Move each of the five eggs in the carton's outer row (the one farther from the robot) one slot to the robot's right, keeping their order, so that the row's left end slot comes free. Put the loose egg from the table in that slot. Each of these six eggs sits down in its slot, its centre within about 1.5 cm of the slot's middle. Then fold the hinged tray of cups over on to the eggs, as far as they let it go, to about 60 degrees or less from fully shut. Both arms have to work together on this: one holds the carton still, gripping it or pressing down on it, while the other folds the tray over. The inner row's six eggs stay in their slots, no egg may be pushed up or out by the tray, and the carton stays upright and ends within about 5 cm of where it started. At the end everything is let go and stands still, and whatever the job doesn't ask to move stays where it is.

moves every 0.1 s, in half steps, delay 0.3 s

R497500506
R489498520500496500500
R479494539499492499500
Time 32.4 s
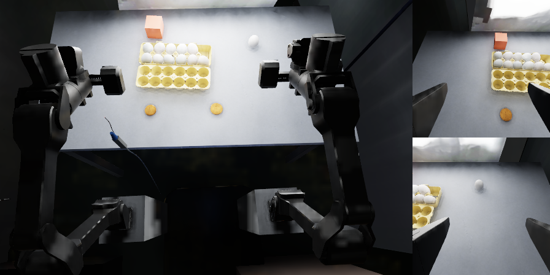C572 R552645350496564576600501505086 L427641339500561579600496502087

R464490557499488499500
R452494576499484499500
R438504590499480499500
R425510600499478499500
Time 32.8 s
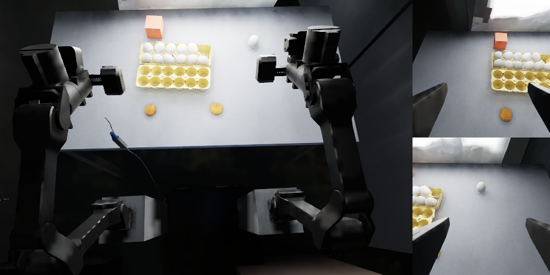C572 R549645355494565576600500508086 L427641339500561579600496502087

R414522606499476499500
R404534608497476497500
R394548603497476497500
R388560595499476499500
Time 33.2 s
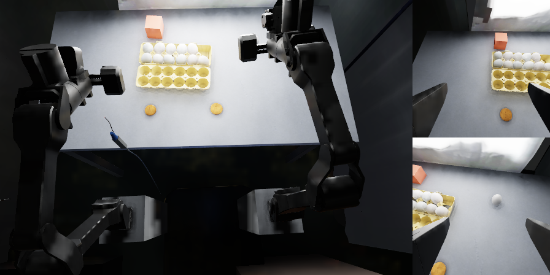C572 R536647373484567573598500522086 L427641339500561579600496503087

R385570587497476500500
R388578575499476499500
R391586561497476497500
R402582547499480499500
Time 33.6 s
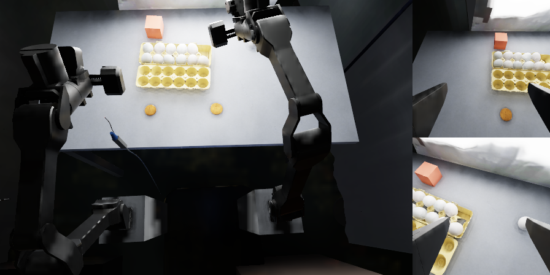C572 R514659393474569567593499538086 L427641339500561579600496503087

R411574534499482499500
R428564522499486499500
R446548515500490500500
R468526508500494500500
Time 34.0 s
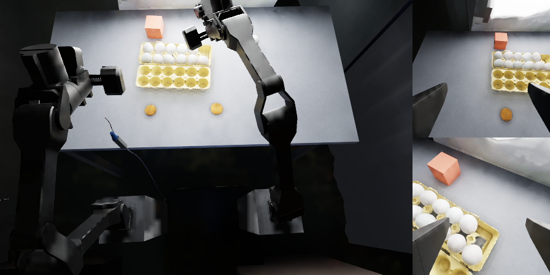C572 R493676404465571561586499551086 L427641339500561579600496503087

R489510503
R499496501
R499496501
R499496501
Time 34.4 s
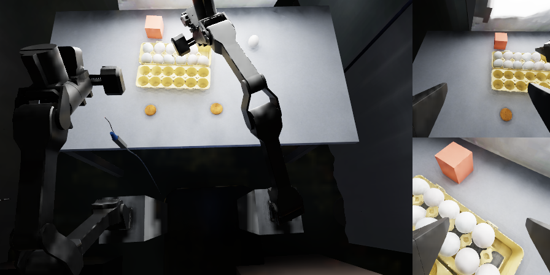C572 R484686406461572558582498557086 L427641339500561579600496503087

R499496501
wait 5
R497510500500500500495
R496516501500500500495
R497524503497500500492
R496524501497498500492
R497526503497500500495
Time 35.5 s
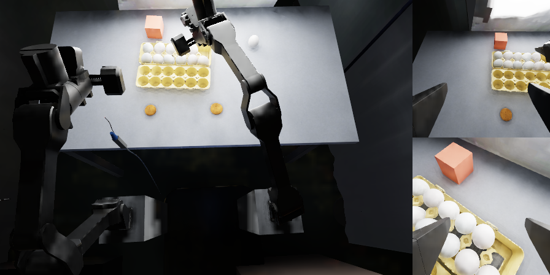C572 R484686407461571558582498557081 L427641339500561579600496503087

R497526503499500499492
R497522503499500499492
R497522500497500497492
R499522501499500499492
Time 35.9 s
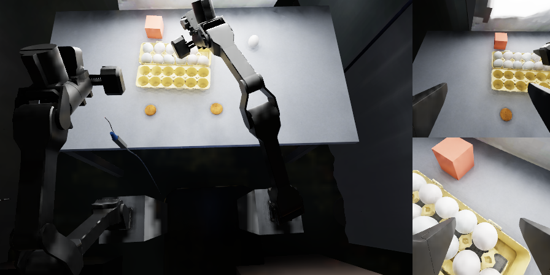C572 R483691407461572557582499557069 L427641339500561579600496503087

R500522503500500500492
R500528503
R499532501500500500495
R499520499500500500492
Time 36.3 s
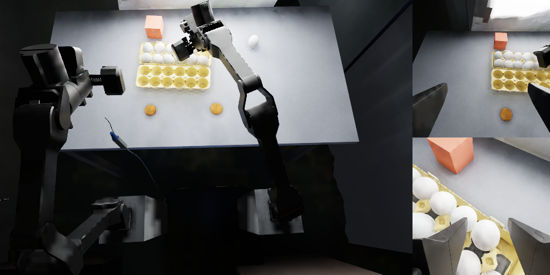C572 R483696407462573556582499557048 L427641339500561579600496502087

R501512501
R501512501
R497512497497500500492
R500508497497500500495
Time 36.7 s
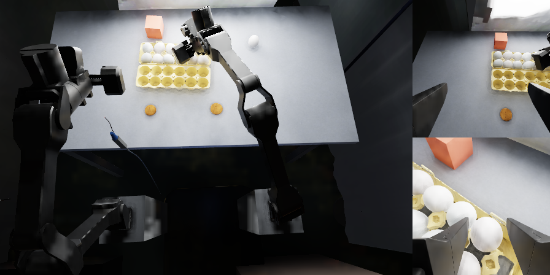C572 R483700408461573557582499557044 L427641339500561579600496502087

R500510497497500500492
R500506500499500499492
R499506499499500499492
R501504499500500500492
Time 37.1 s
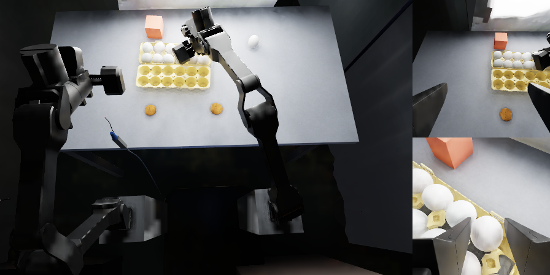C572 R483700408461573557582499557038 L427641339500561579600496502087

R503504500500500500495
R501508499499500499495
R503484500499500499506
R501470499
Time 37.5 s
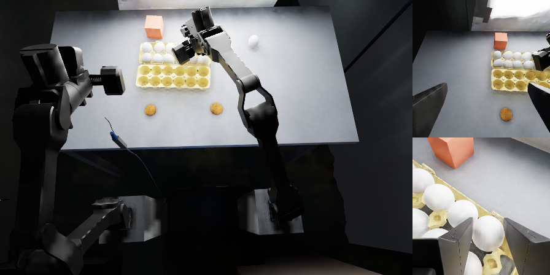C572 R482700408461572557582500558032 L427641339500561579600496502087

R506458500
R508452500
R517460500
R521470501
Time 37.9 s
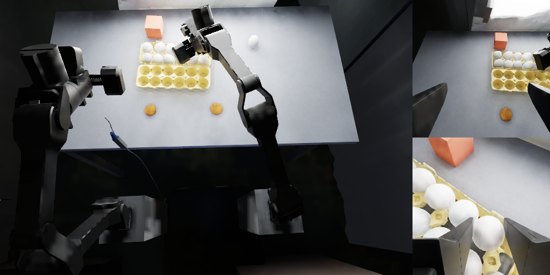C572 R483698407462574555582500557032 L427641339500561579600496502087

R516486501
R516494498
R523492500
R528494502
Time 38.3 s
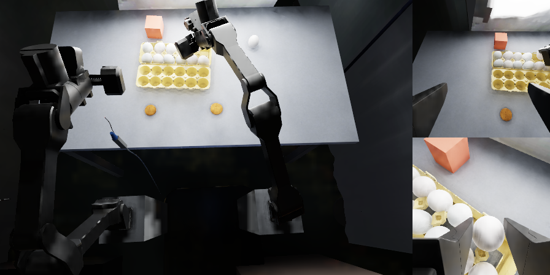C572 R487693407462574555582500557032 L427641339500561579600496502087

R527498501
R517498500
R507506501
R504514501
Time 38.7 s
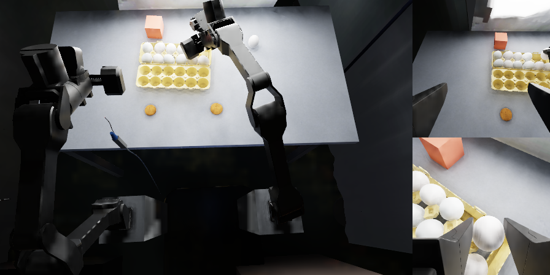C572 R491693407462574555582500557032 L427641339500561579600496502087

R504514501
R503514503
R500516503
R499516501
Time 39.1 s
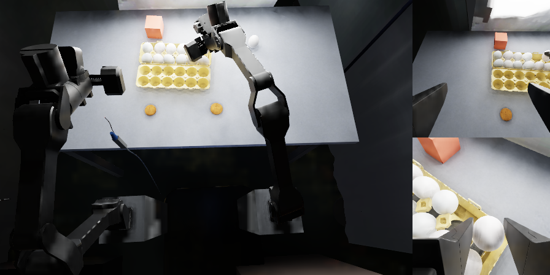C572 R494696406462574555582500557032 L427641339500561579600496502087

R497510503
R497508503
R497506503503500500515
R499502501503500500515
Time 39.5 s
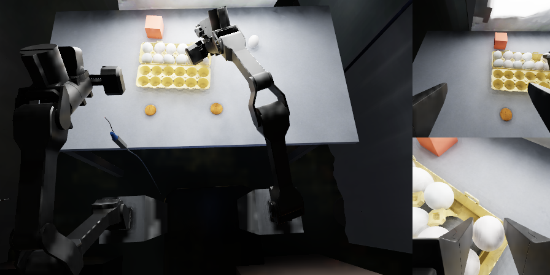C572 R494700407462574555582500557032 L427641339500561579600496502087

R500500500500500500509
R499492499
R499476501
R500464500
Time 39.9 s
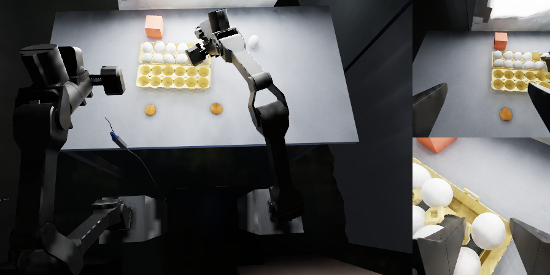C572 R494702407462574556582500557048 L427641339500561579600496502087

R497444500
R500434500
R497446500503500500511
R497458500504500501511
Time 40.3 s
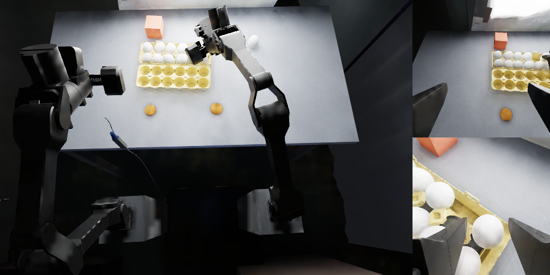C572 R494699406462574555582500557046 L427641339500561579600496502087

R499476501504500501507
R499486501
R497492503
R497494500
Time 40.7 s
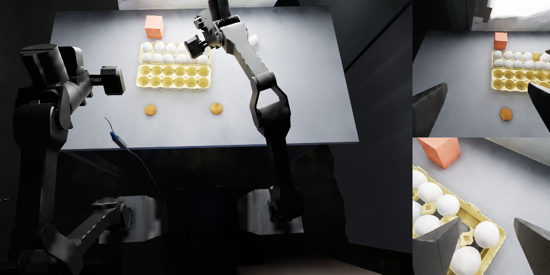C572 R494690406462574556582499557059 L427641339500561579600496502087

R499492501
R497494500
R500492503
R499496501
R500496500
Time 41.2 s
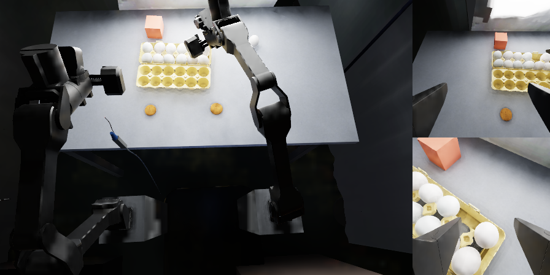C572 R494690407462574556582499557059 L427641339500561579600496502087

hold
hold
hold
hold
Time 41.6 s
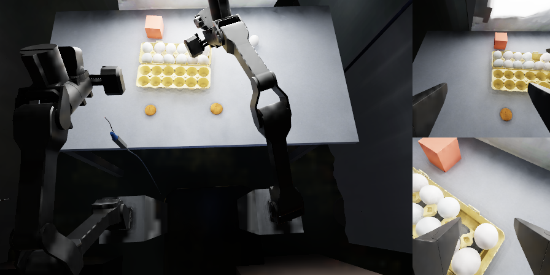C572 R494689407462573556582499557059 L427641339500561579600496502087

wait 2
R557502525496516499500
R685508565491548497500
R794512579490576496500
R704512545494552497500
R626508519496532499500
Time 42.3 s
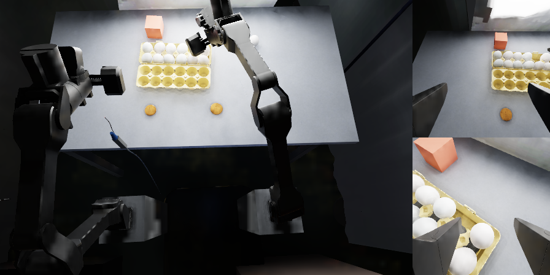C572 R501689410466574558586499551059 L427641339500561579600496502087

R543506505497510500500
R525502502499506501500
R506504500
R492500500
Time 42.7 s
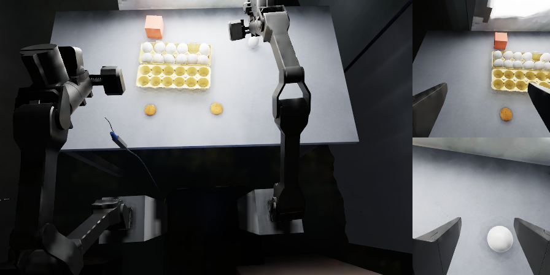C572 R539691419488577563598499520059 L427641339500561579600496502087

hold
hold
hold
L501500504
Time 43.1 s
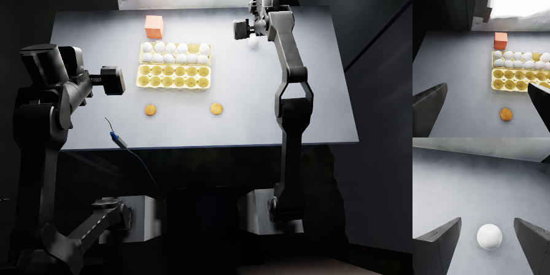C572 R542691419489577562598499519059 L427641339500561579600496502087

L507498518499506501500
L518500539497512503500
L526500562496516504500
L537506577493520504500
L544512593494524506500
L554522602494526506500
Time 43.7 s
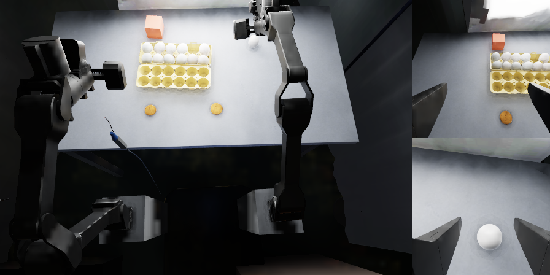C572 R542691419489577563598499519059 L429641344503562578600498498087

L561534609493528507500
L568546614493530507500
L575562612493532507500
L581576606493534507500
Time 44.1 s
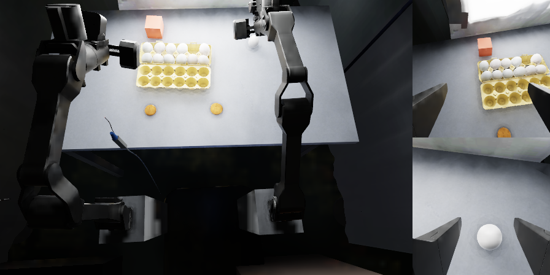C572 R542691419489577563598499519059 L438644363513566574598501481087

L584584601494532506500
L583592586494532506500
L579594574496528504500
L573592560496526504500
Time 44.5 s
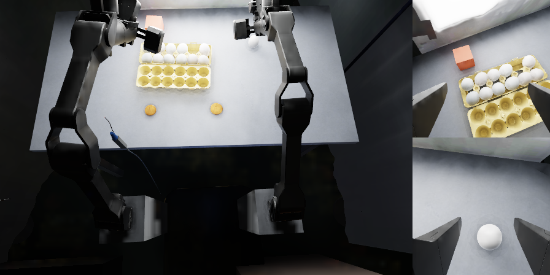C572 R542691419489577562598499519059 L452658385526570566592504460087

L564584546497522503500
L554574533499520504500
L537558522499514501500
L524534512499508501500
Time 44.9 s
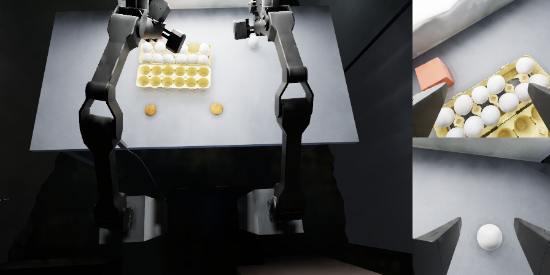C572 R542691419489577562598499519059 L467676399536573558582505443087

L509512506
hold
hold
hold
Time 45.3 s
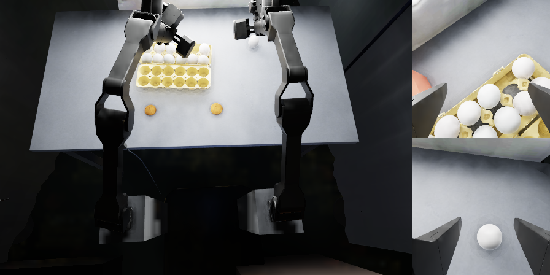C572 R542691419489577562598499519059 L474686403540574554577505436087

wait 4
L503510500500500500495
L500518500497500500495
L501524501496500501492
L500524503497500503492
L501526501497500500495
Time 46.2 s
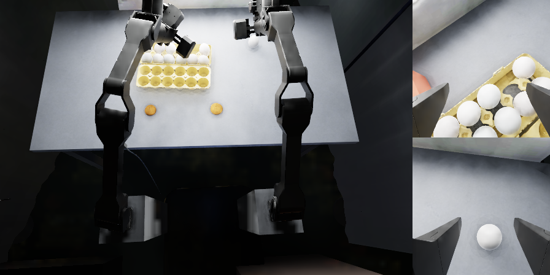C572 R542691419489577562598499519059 L474687404540574554577505436083

L500526500497500500492
L503526500497500500492
L500522500499500501492
L501522501500500500493
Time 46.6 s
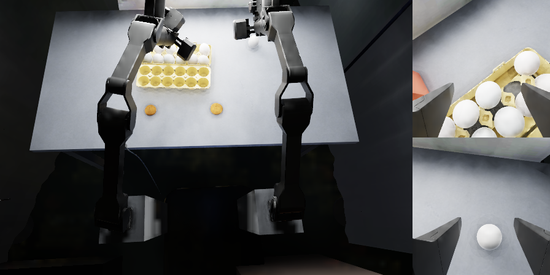C572 R542691419489577562598499518059 L474692404539576552577504436068

L499526501500500500492
L500526503500500500505
L500530500500500500495
L500518500
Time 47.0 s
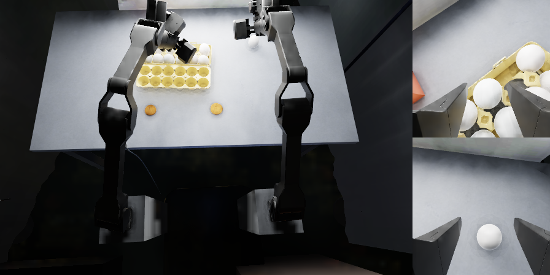C572 R542691419489577562598499518059 L474696404539576551577504436048

L501514499500500500505
L499506501
L500506500500500500492
L500504500499500501495
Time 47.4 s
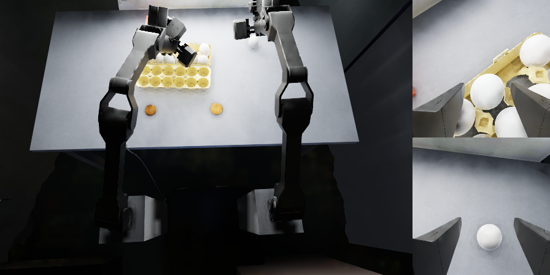C572 R542691419489577563598499518059 L474701404539576551577504436048

L500500500500500500492
L500500500500500500492
L501502499500500500495
L500500500500500500492
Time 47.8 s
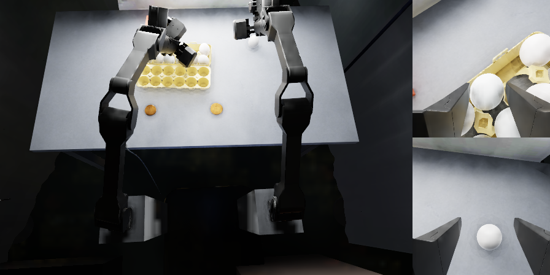C572 R542691419489577563598499518059 L474702404539576551577504436039

L500500500500500500495
L500502500500500500495
L501482499500500500492
R501496501 L499470499499500501495
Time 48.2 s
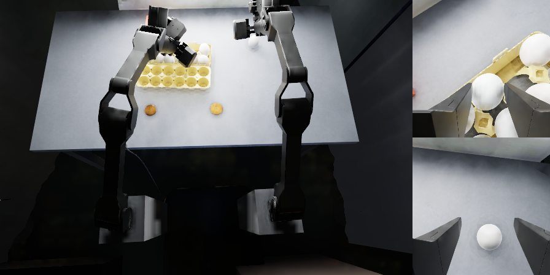C572 R542691419489577562598499518059 L474702404539576551577504436032

L503456500500500500495
L510452498503500500495
L516468498503500500506
L523476500
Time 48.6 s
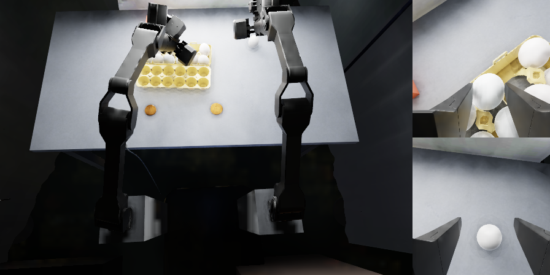C572 R542691419489577563598499518059 L474698404539577551577504436031

L528490500
L530496498501500499500
L528506500
L528506500501500499500
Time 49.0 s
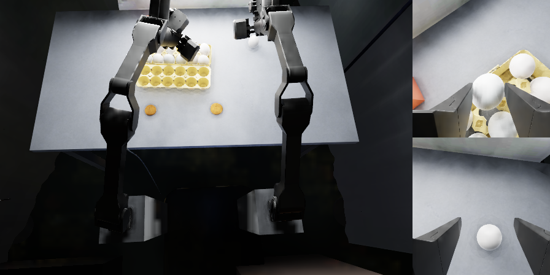C572 R542691419489577562598499518059 L478692403539576552576505436031

L520512503
L513524501
L506524503
L504526501496500501500
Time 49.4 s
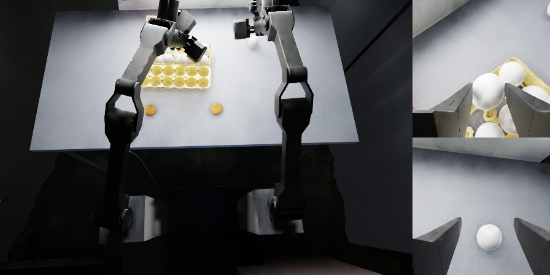C572 R542691419489577562598499518059 L483693403540575553576505436031

L501526501
L500522500
L500522500
L501516501
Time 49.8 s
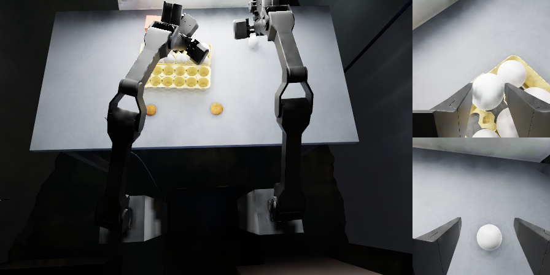C572 R542691419489577563598499518059 L485698403539576552576504436031

L500510500499500501517
L501504499499500501517
L500502500499500499511
L499500501
